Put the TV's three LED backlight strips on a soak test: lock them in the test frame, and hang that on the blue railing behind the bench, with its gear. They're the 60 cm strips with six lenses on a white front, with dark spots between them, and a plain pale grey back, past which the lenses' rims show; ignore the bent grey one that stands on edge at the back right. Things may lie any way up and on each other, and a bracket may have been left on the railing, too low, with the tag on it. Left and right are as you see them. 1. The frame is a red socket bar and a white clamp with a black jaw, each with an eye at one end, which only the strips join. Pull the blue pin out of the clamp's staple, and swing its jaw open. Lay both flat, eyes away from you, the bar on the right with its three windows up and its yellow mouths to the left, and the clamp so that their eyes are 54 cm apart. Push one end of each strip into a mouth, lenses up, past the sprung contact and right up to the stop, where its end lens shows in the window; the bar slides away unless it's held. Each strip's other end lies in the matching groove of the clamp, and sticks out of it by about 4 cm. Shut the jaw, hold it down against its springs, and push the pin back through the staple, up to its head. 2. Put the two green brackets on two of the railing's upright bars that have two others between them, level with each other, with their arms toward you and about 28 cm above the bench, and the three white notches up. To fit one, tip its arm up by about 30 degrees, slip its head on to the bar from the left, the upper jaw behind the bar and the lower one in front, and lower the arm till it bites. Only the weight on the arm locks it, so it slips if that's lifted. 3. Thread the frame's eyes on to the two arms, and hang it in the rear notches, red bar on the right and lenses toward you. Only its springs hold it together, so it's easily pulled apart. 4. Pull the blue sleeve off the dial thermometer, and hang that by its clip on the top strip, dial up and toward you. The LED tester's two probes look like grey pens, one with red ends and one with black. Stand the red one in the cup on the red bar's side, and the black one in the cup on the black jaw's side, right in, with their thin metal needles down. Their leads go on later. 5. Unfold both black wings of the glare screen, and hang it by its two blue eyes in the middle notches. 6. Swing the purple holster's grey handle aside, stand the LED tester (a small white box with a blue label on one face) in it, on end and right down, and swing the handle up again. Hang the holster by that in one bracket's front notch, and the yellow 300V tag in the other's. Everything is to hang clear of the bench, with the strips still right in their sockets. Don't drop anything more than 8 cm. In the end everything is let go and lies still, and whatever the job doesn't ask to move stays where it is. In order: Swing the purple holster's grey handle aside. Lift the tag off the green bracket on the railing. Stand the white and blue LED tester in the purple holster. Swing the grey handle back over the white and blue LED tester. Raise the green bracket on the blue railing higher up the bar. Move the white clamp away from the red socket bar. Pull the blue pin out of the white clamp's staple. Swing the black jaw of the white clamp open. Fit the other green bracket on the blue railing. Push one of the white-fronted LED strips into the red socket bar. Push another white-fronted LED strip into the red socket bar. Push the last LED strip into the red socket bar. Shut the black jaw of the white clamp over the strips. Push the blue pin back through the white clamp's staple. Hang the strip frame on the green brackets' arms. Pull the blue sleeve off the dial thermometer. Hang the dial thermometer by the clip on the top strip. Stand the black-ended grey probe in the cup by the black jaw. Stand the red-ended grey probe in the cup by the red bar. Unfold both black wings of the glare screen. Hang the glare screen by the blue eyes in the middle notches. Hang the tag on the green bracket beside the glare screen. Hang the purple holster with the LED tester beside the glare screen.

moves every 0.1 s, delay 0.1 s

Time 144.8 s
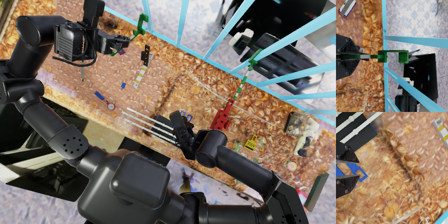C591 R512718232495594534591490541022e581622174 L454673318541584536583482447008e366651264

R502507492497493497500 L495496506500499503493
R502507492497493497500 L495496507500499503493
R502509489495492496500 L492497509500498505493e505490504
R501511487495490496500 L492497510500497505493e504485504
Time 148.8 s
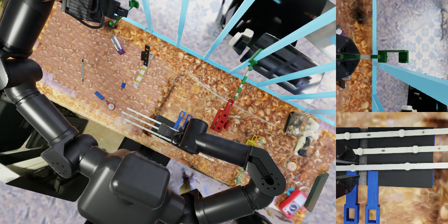C591 R514743212499600501544499590022e573630193 L453669344519590539589500455008e385625274

R501503497 L500501502
R501503497 L501501501
R502503498 L500502501
R501502498
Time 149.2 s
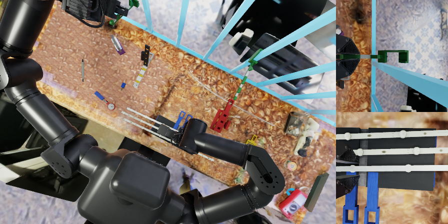C591 R514743211500600501542499591022e573630194 L453669345519590539589500455008e386625274

R501501498
R501501498
R501501498
R501501498
R501501498
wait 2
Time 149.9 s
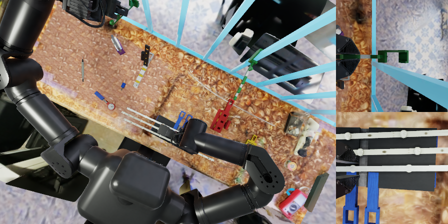C591 R514744211500600501542500591022e573631194 L453669345519590539589500455008e386625274

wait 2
R500501500
R500502500
R500503500
R500503500
R500502501
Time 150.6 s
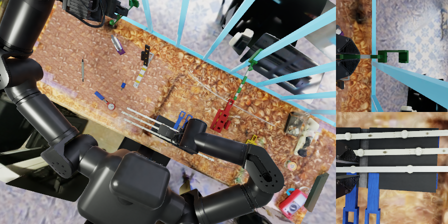C591 R515745210500600500542500591022e573631194 L453669345519590539589500455008e386625274

R499502501
R499503501
R499502501
R500502501
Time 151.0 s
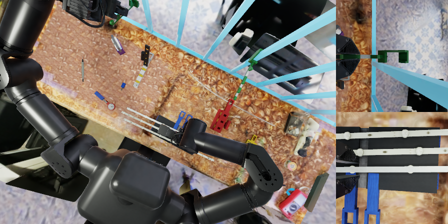C591 R515745210500600500542500591022e573632194 L453669345519590539589500455008e386625274

R499502501
R499503501
R499503501
R499502501
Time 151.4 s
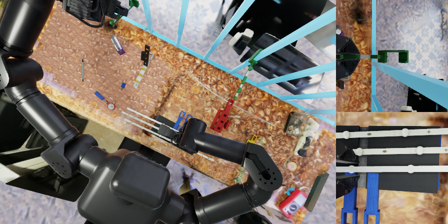C591 R515747211500600500542500591022e573633195 L453669345519590539589500455008e386625274

R499501501
R499502501
R499503501
R499503501
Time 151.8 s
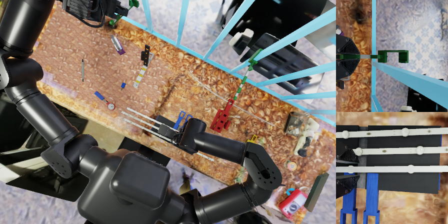C591 R515747210500600500542500591022e573633195 L453669345519590539589500455008e386625274

R499502501
R499502501
R500500500
hold
R500499500
R500498500
R500498500
R499498500
hold
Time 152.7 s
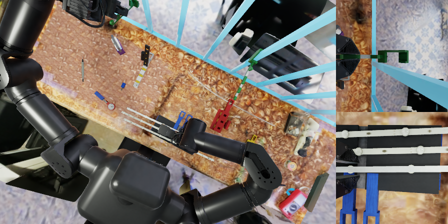C591 R515747210500600500543500591022e573633195 L453669345519590539589500455008e386625274

hold
R500499501500500500479
R500499501500500500479
R499499501500500500487
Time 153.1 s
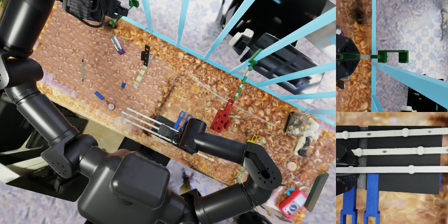C591 R515747210500600500543500590011e573633195 L453669345519590539589500455008e386625274

R500499502500500500491
R500499502501500500491
R500499502501500500491
hold
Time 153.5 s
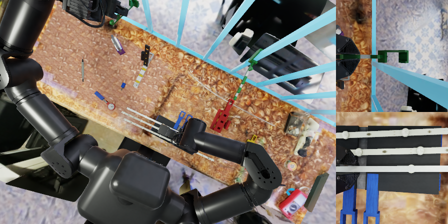C591 R515747210500600500542500591011e573633195 L453669345519590539589500455008e386625274

hold
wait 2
L506500497
L511500495501500499493
L514500493
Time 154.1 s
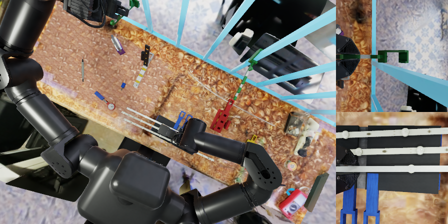C591 R515747210500600500542500591011e573633195 L455669344520590539589500455008e386625274

L512500493
L512500493
L513500493
L508500496
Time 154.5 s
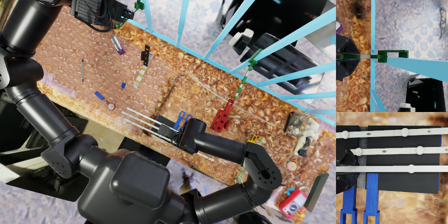C591 R515747210500600500542500591011e573633195 L459669342520590539589500455008e386625274

L506501496
L506502496502500499493
L505505496504500498493
L502506496505500497493
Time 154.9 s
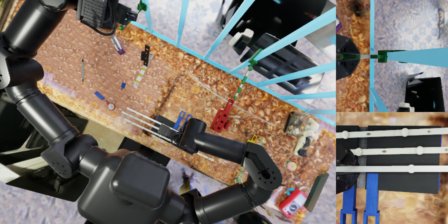C591 R515747210500600500542500591011e573633195 L462670341520589542589501455008e385625274

L501506496506501496493
L500506495506501496493
L500506495505501496493
L501506496505501496493
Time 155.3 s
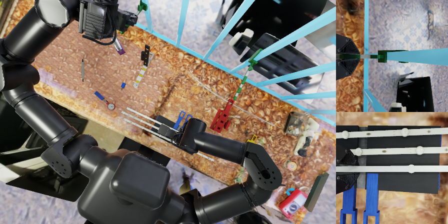C591 R515747210500600500542500591011e573633195 L462672340524584549589501455008e378629272

L501506496506500496493
L501506496506500497493
L501504497503501498493
L501504497502501498493
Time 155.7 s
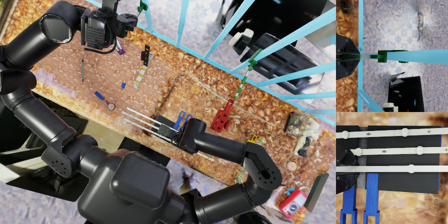C591 R515747210500600500543500591011e573633195 L461674340527578556589501455008e372634269

L501504498503500497493
L501504497504500497493
L501503497503501498493
L500503498503501498493
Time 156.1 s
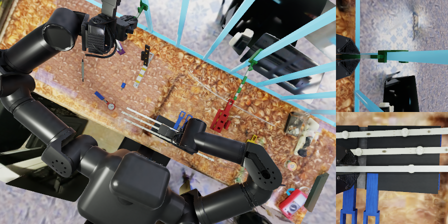C591 R515747210500600500543500591011e573633195 L461676339529575560589501455008e370636267

L501503498503500498493
L501503498503500498493
L501503498
L501503498502500498493
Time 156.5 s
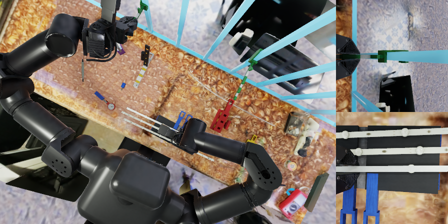C591 R515747210500600500543500591011e573633195 L461677339531572563589501455008e367638265

L501503499
L500503499502500498493
L500502499
L500502498502500499493
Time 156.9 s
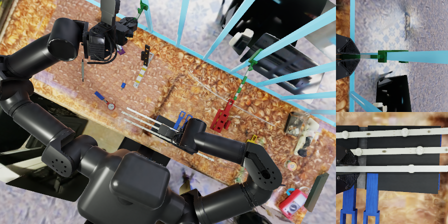C591 R515747210500600500543500591011e573633195 L461678339532569565589500455008e366639264

L501502499
L500502499502500498493
L500502500502501498493
L500503499502500498493
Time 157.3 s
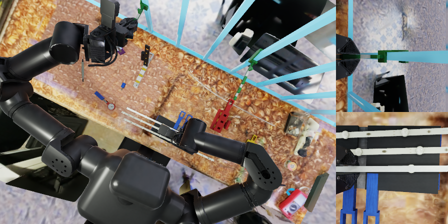C591 R515747210500600500543500591011e573633195 L461679339534566567589500455008e364640263

L500503499502500499493
L500502499
hold
hold
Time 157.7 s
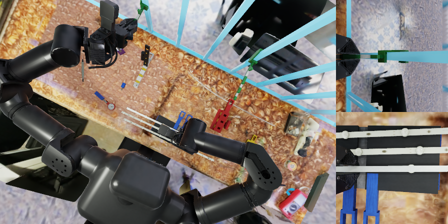C591 R515747210500600500543500591011e573633195 L461679339534565568589501455008e363641262

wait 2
L501502500502500499493
L501503500503500498493
L500503500
L500502500502500499493
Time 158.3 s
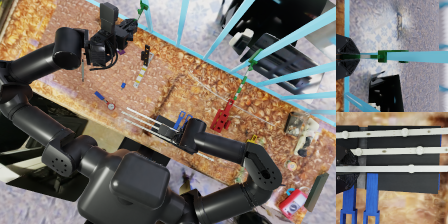C591 R515747210500600500543500591011e573633195 L461680339535562570589500455008e362642261

L501503500502500499493
L501503500502500498493
L500502500
L500502500501500499493
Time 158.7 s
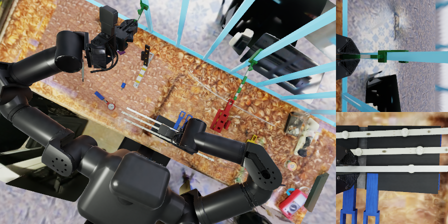C591 R515747210500600500542500591011e573633195 L461681339536560572589500455008e361643260

L501502500502500499493
L501503500503500499493
L500502500
L501502500
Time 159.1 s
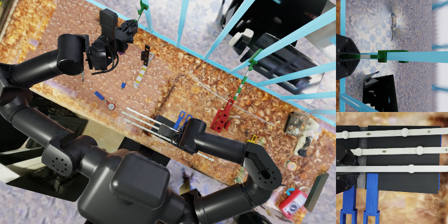C591 R515747210500600500542500591011e573633195 L461681339536557573589501455008e360644259

L501502501502500499493
L501503501
L501503501501500498493
L500502501
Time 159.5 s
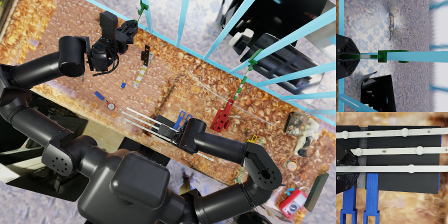C591 R515747210500600500542500591011e573633195 L461682339537555575589501455008e359645258

L500502501
L501501501
L501501500
L501501500
L501501501
L500501501
L501501501
L501501500500500500523
L501502500500500500523
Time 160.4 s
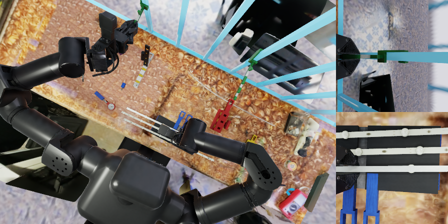C591 R515747210500600500542500591011e573633195 L461682339538555575589500455009e359645258

L500502500500500501519
L500501500500500501507
hold
hold
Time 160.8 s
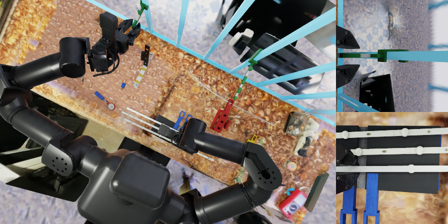C591 R515747210500600500542500591011e573632194 L462682339538555575589500455029e359645257

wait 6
R500478504 L495485485499502500500
R500455507 L490470469498504501500
R502460514 L494470478499504500500
R502476513 L500483492500504499500
